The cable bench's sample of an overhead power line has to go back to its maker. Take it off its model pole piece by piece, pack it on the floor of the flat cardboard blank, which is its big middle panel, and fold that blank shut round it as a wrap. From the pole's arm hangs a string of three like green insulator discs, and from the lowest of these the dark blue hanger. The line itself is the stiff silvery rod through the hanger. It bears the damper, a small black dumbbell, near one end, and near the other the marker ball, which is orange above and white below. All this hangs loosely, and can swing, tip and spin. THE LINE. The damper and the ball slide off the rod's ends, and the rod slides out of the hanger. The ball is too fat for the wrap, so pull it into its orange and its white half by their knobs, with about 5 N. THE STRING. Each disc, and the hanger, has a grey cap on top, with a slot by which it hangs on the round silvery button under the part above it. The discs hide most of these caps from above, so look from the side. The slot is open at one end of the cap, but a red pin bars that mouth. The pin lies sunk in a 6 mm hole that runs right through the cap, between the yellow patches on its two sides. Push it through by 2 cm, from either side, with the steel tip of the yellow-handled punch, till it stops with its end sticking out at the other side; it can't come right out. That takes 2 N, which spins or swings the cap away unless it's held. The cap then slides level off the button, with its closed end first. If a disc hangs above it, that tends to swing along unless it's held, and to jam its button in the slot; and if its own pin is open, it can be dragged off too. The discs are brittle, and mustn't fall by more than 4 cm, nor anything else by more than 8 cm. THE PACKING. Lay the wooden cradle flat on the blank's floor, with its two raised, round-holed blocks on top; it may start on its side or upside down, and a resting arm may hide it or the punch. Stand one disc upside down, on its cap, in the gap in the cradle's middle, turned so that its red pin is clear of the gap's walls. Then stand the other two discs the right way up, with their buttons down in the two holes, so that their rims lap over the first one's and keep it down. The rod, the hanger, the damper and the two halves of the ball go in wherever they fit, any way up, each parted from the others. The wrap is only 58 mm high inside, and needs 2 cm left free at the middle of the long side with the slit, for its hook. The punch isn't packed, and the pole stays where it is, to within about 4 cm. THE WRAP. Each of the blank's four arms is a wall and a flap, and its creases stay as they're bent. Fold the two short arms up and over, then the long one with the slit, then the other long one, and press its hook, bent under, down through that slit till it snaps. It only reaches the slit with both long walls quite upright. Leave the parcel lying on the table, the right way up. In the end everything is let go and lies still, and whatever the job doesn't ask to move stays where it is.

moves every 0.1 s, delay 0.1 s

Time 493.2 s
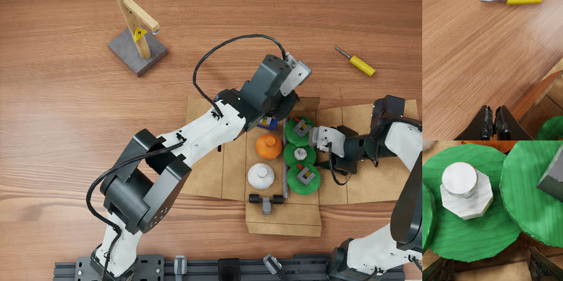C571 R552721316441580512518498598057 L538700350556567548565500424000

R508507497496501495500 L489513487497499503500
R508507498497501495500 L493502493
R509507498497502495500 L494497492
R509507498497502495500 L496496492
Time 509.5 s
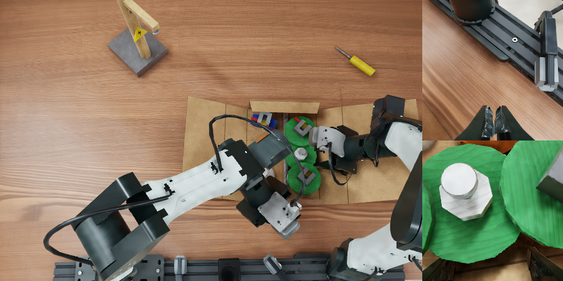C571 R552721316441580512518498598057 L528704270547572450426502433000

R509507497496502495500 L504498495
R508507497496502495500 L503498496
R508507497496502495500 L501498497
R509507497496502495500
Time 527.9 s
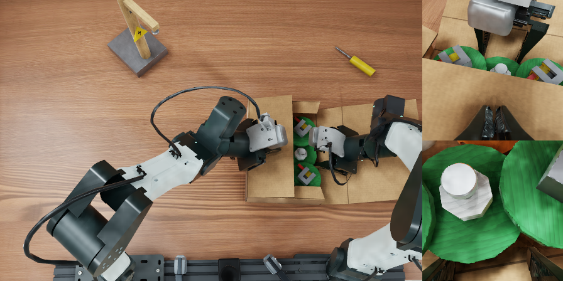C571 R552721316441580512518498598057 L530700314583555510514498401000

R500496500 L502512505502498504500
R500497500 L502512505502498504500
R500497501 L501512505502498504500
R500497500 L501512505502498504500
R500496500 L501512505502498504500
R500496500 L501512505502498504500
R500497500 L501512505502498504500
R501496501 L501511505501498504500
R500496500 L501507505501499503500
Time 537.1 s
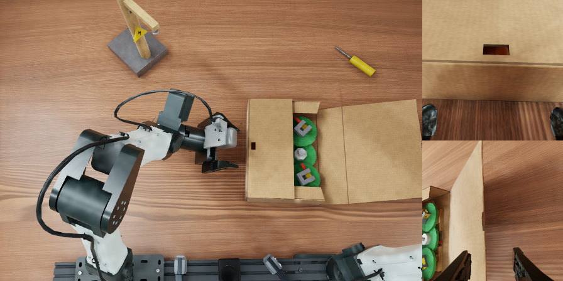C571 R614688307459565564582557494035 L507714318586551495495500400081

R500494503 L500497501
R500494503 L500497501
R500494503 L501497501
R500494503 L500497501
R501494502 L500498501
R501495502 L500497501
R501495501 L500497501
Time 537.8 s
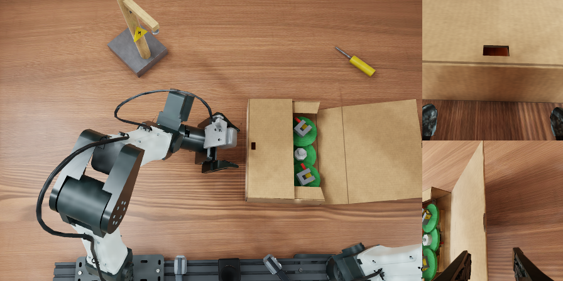C571 R614688307459565564582558494035 L507714318586551495495500400081

R501496501 L500497501
R501496501 L500498501
R501496501 L500498501
R501496501 L501498501
R501496501 L501498501
R501496501 L500498501
R501496501 L500498501
R501497501 L500498501
R501497500 L500497501
R501497500 L500498501
R501497500 L501498501
R502497500 L501498500
R502498500 L500498501
R502498500 L500498501
R502498500 L500498501
R501497500 L500498501
R498501504501500501500 L500498501
R496504508501500503500 L501498500
R494506510501500505500 L501498500
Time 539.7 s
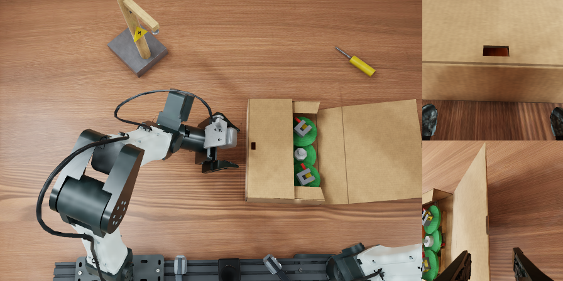C571 R613687308459564565581558495035 L507714318586551495495500400081

R495507506500500505500 L500498500
R495510504499501506500 L500498501
R495512504499501506500 L500498501
R493514505498500507500 L500498500
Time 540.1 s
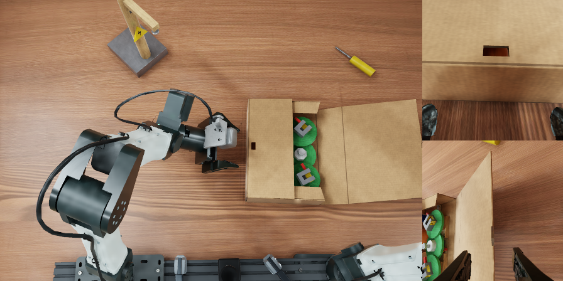C571 R613687311458562566581559496035 L507714318586551495495500400081

R492515505498500508500 L501498500
R493517505498500508500 L501498500
R494516502498501507500 L500498501
R495514500498501506500 L500498501
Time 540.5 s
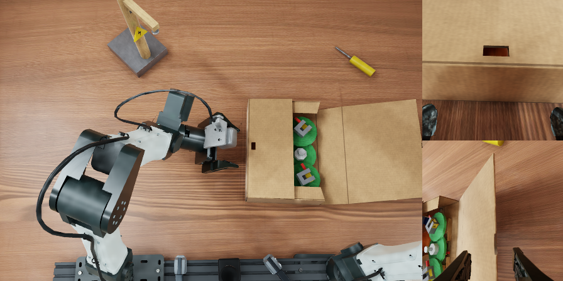C571 R611688313456560566579561497034 L507714318586551495495500400081

R496512499498500505500 L500498501
R497511499498500505500 L501498500
R497511499498500504500 L501498500
R497511499498500504500 L500498501
R497511499498500504500 L500498501
R497511499498500504500 L500498500
R497511499498500504500 L501498500
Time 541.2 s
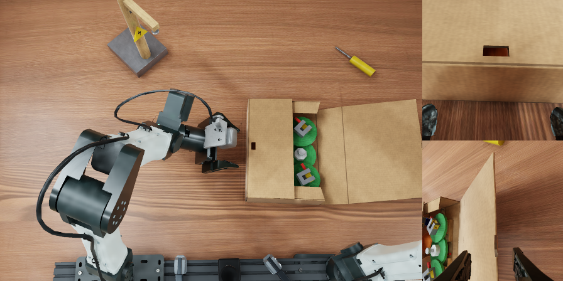C571 R611689314455560567578562496034 L507714318586551495495500400081

R498509498498500503500 L500498500
R499506499 L500498501
R500503499 L500498501
R500502499 L500498500
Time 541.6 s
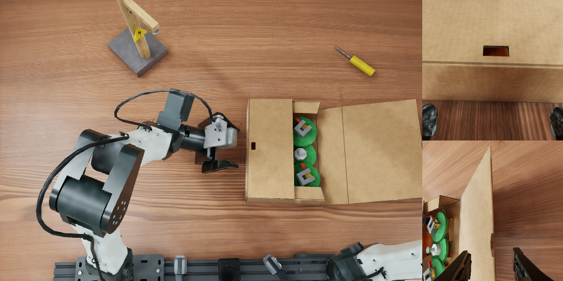C571 R610691313454559566576565495034 L507714318586551495495500400081

R499502499 L501498500
R499502499 L501498500
R499502499 L500498501
L500498501
L500498501
L501498500
R499503502 L501498500
R497505504 L500498501
R495505505 L500498501
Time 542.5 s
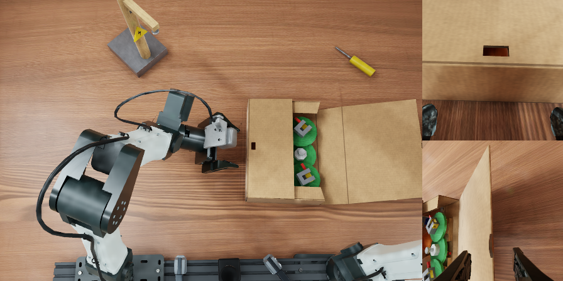C571 R610692314454559566577564496034 L507714318586551495495500400081

R495505505 L500498501
R496504505 L500498500
R496503505 L501498500
R496501504 L501498500
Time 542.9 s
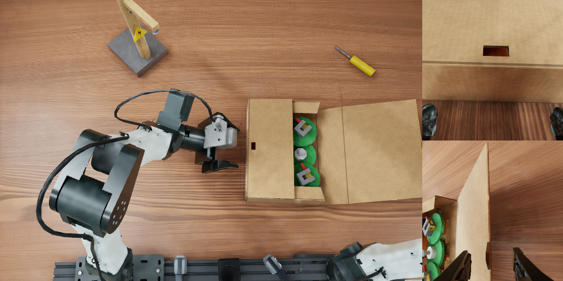C571 R608694316454560565577564496034 L507714318586551495495500400081

R497499502 L500498501
R499497501 L500498501
R500497500 L500498501
R500496501 L501498500
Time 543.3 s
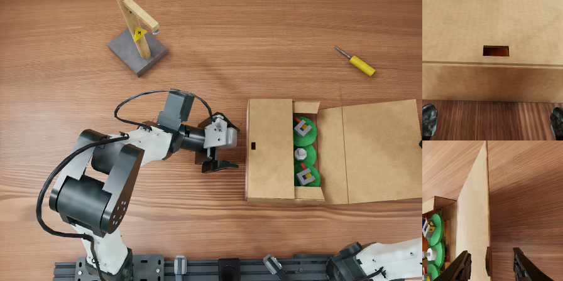C571 R608695316453560565576565495034 L507714318586551495495500400081

R500496500 L501498500
R500496500
R501496500
R500496500
R500496500
R501496500
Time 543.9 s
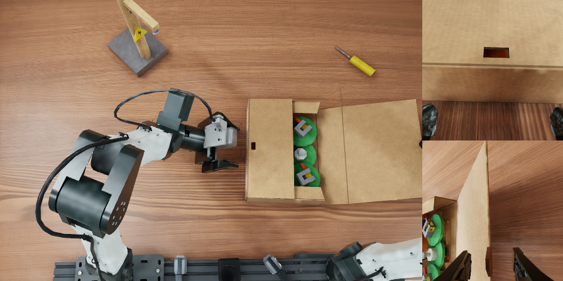C571 R608695316453560565576565495034 L507713318586551496495500400081

R501496500
R501496500
R501496500
R500496500501500499466
R501496500501500499466
R501496500501500499490
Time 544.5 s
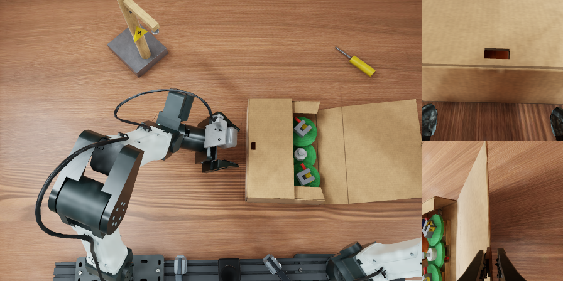C571 R608695316453560565576565495007 L507713318586551496495500400081

R501497500
R501497500
R501497500
R500497500
R501497500
R500497500
R501497500
R500497500
R501497500
R500497500
R500497500
R501497500
R501497500
R501497500
R501497500
R501497500
R500496500500500492499
R500496500500500484499
R499496500499500479499
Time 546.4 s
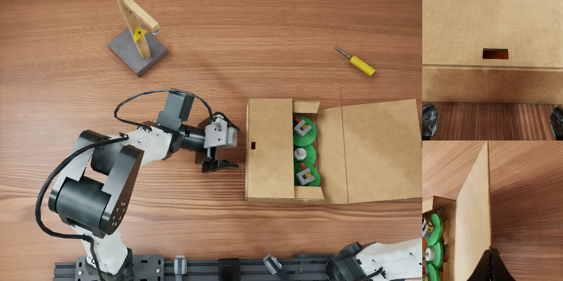C571 R608695317455562565578562495002 L507713318586551496495500400081

R498496499499501478499
R498496499499501478499
R498496499499501477499
R497496500499501478499
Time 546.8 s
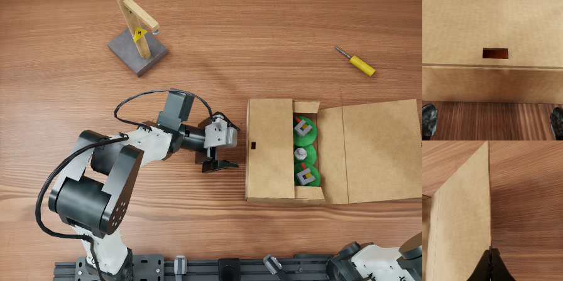C571 R607695316473572564592539495002 L507713318586551496495500400081

R497497500499501478499
R498498500499501478499
R498498500499501478499
R498499499499501478499
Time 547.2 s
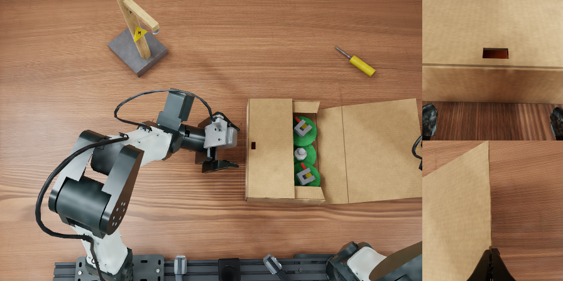C571 R607694317493577564599513495002 L507713318586551496495500400081

R498499499499501478499
R498500499498501478499
R498501499498501478499
R499502498498501477499
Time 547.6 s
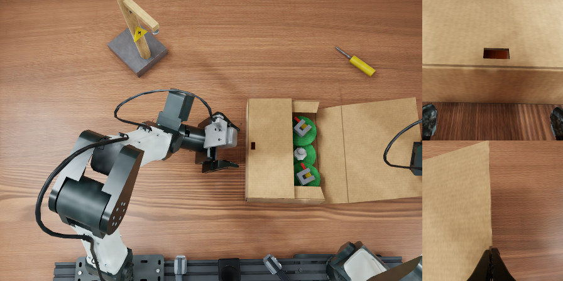C571 R606694317512576563599488495002 L507713318586551496495500400081

R500502497498502477499
R500503497498502476499
R501503497497502476499
R502503496497502484499
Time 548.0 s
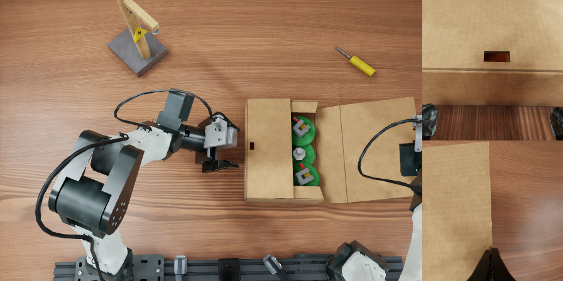C571 R605694317529572563594466496002 L507713318586551496495500400081

R503503496497502491499
R504502496498502495499
R504503497498502496499
R504503497498502497499
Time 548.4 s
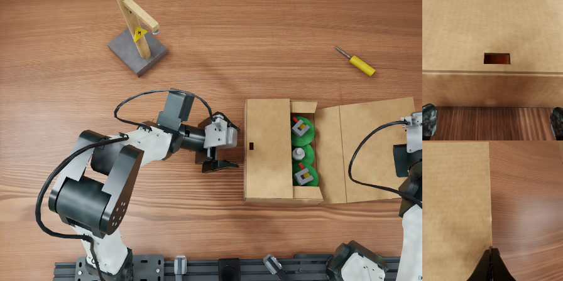C571 R604694317537568563589455496002 L507713318586551496495500400081

R504503497498502497499
R504502497498502497499
R504502497498502497499
R504503497498502497499
R504502497498502497499
R504502497498502497499
R504503497498502497499
R504502497498502497499
R504503497498502497540 L503499500
R504502497498502497540 L506499499
R504503497498502497532 L509498498499499500500
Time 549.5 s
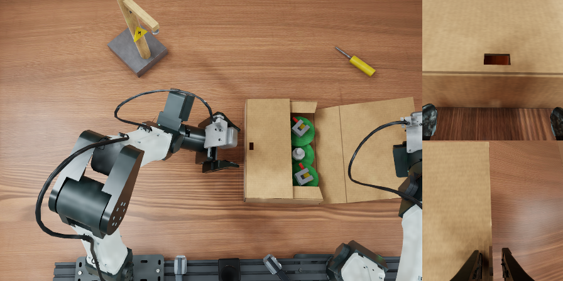C571 R605694317537568563589455496029 L507713318586551496494501400081

R503502498498501497510 L509498498
R503503498498501498500 L505499498498498501500
R503502498498501498500
R500496491498501498500
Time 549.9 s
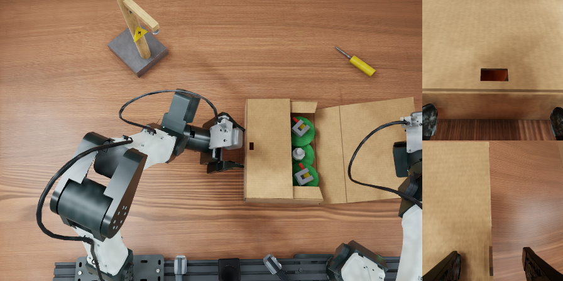C571 R605694317538568563589455496050 L510712317586551496495501400081

R496489485498502497500
R494481481499502497500
R495476482500502496500
R496474484501502496500
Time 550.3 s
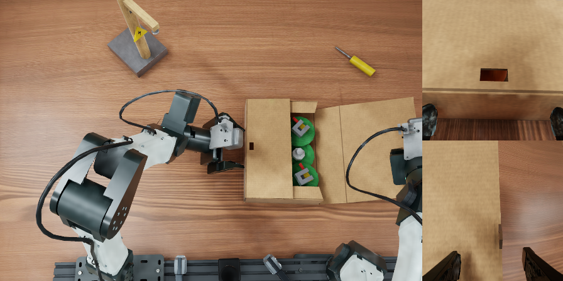C571 R601692312536571561590456498050 L510712317586551496496500400081

R497469486502502495500
R514473491505496500500
R530480494507491506500
R536487497508484510500
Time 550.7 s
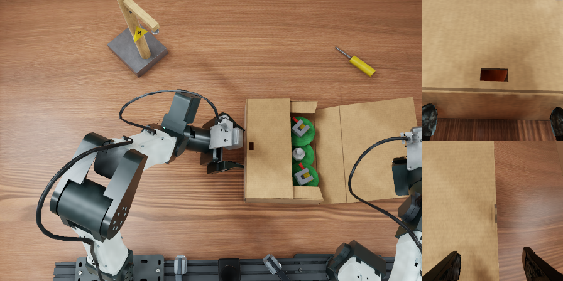C571 R602686306536570562590457495050 L510712317586551496496500400081

R529492502509476512500
R523492507512473512500
R521490509515472510500
R518493510516473509487
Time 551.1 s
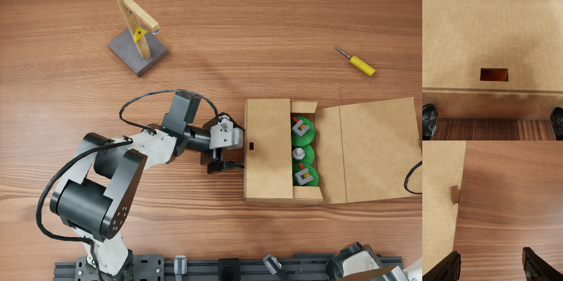C571 R613689302513573568597478505050 L510712317586551496496500400081

R518496511516475507487
R514503512516477507478
R512508512516478506484
R511513511516480507479
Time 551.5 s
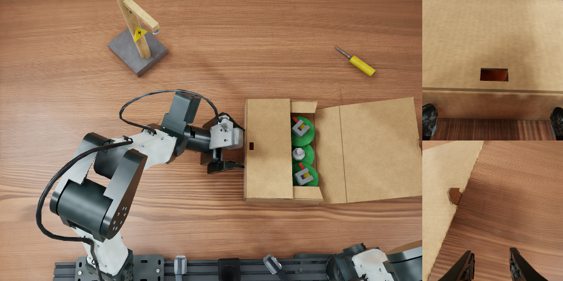C571 R615691304483564575597496525026 L510712317586551496496500400081

R511514511515482505486
R511510508513486500494
R507508506510491496493
R504507503508495495494
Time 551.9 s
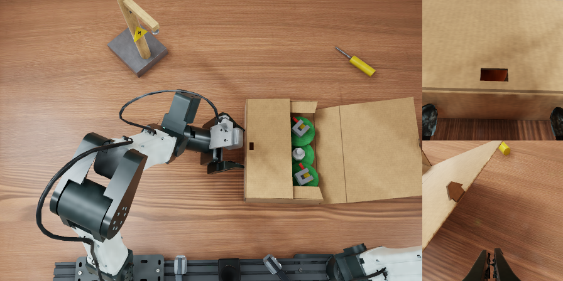C571 R616696307462552577591505541003 L510712317586551496496500400081

R502508502505497497500
R499511501503498500500
R498513500
R496514500501498502500
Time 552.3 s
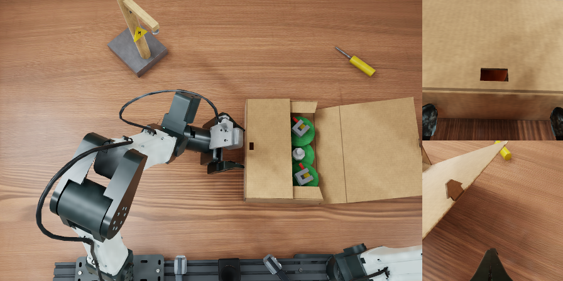C571 R616697308462550578590499544000 L510712317586551496496500400081

R495515499501498502500
R494515499501498502500
R495513499
R497510499
